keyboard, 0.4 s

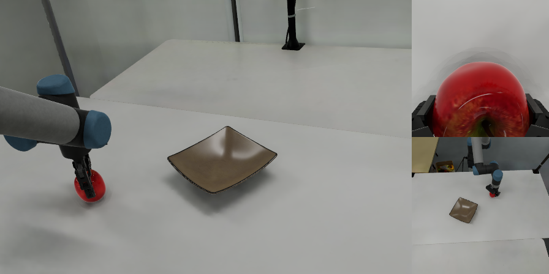R -410 694 935, -1 100 0, 24 0 -97, 67. Camera 735, -8 53 84, 99 15 0

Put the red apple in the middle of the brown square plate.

> r2 x41
